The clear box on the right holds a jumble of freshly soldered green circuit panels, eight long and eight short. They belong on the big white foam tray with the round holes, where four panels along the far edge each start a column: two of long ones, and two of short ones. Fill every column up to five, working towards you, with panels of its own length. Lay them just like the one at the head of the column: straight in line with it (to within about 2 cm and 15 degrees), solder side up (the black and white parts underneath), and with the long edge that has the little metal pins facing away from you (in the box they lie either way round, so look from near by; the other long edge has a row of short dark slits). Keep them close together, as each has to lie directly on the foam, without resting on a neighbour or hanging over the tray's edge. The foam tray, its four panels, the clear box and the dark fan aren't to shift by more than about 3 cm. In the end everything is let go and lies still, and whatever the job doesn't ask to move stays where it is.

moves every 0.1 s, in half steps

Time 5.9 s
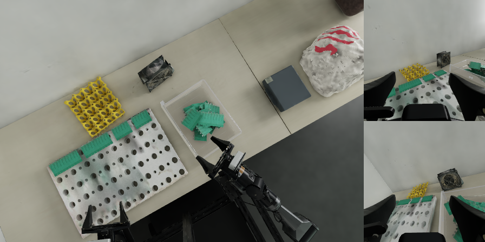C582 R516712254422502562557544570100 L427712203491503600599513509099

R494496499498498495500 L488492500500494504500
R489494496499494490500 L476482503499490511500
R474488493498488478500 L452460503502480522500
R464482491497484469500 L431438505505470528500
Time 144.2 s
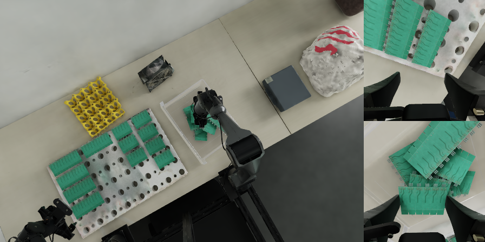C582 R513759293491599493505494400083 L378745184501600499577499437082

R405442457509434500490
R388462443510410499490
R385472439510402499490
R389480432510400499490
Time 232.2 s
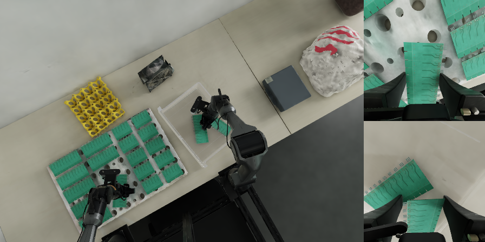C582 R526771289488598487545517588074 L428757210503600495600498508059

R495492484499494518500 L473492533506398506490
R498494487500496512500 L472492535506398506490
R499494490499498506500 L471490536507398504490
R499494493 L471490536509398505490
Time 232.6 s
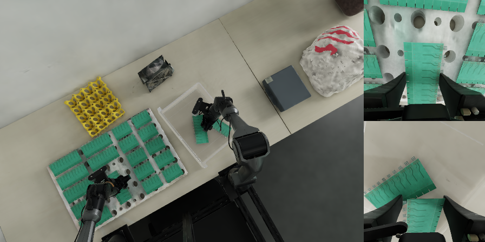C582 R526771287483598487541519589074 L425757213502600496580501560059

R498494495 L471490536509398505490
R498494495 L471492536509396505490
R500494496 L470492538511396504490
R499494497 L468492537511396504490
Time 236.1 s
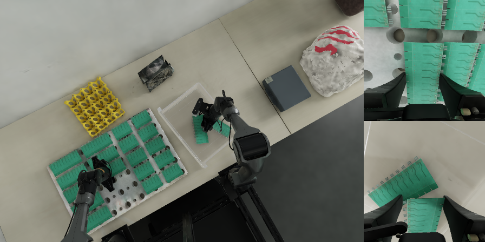C582 R525770287482597486541520589074 L412763228499600506450494586060

L506510494495500497490
L505510491495500497490
L504508493495500497514
L503504495496500498507
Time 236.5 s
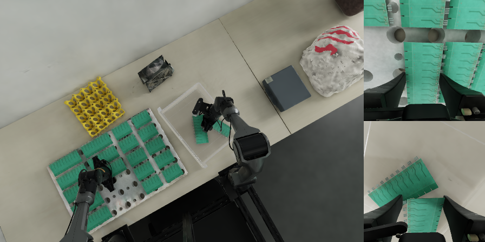C582 R525770287482597486541520589074 L413764228500600504450496587065

L502502496
hold
hold
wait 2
L502486501
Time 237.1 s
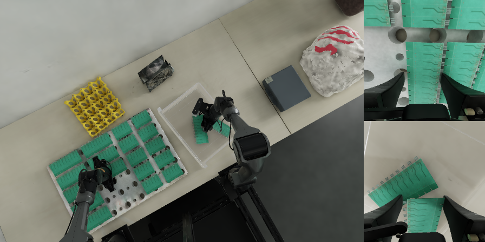C582 R525770287482597486541520589074 L413764227500600503450497587066

L505470503
L523456513503512499500
L541444525505524498500
L557454541510552499500
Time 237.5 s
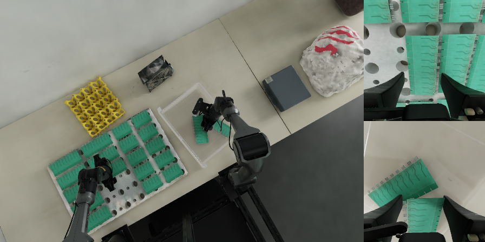C582 R525770287482597486541520589074 L416758230501600503457497590066

L569468549513576498500
L571480553515592497511
L574488552517596498511
L574494548518596501516
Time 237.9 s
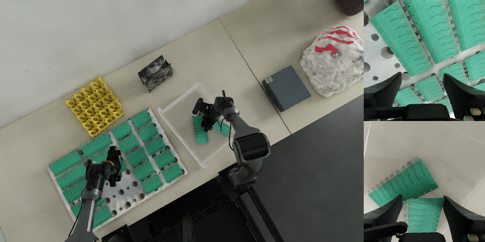C582 R525770287482597486541520589074 L426755237506599508498492600076

L576496549520596502511
L575496550523598504517
L577494551526598503512
L579494548528596504506
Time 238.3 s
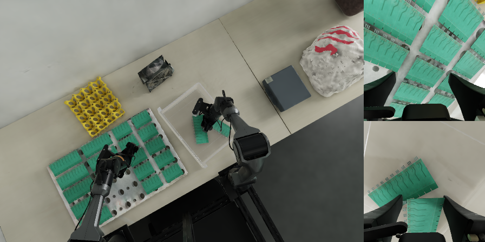C582 R525770287482597486541520589074 L439755244513598513556482581098

L580492546529596505500
L581492544531594506500
L583492544533594507500
L585492540535594508500
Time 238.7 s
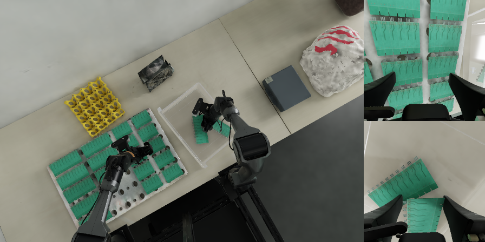C582 R525770287482597486541520589074 L452755250520596517589475537099

L586492538536594509500
L590492536538592510500
L591492534538592510500
L594492533540590511500
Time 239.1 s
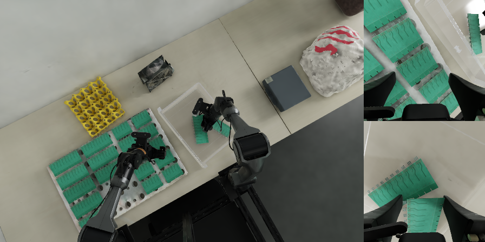C582 R525770287482597486541520589074 L466755254527594521596477482099

L596492530542590511500
L593494526542582511500
L589496524540576511500
L580500521535562508500
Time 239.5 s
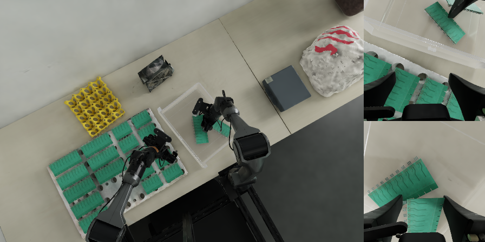C582 R525770287482597486541520589074 L481756257533591525577489437099

L571502521531552506500
L554504518523534504500
L541504516515520501500
L527500513510508499500
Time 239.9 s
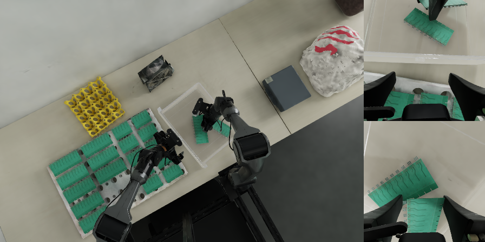C582 R525770287482597486541520589074 L488758259536590526562497422099

L517494511508504498500
L510492510508500498500
L509490509505500498500
L509490509
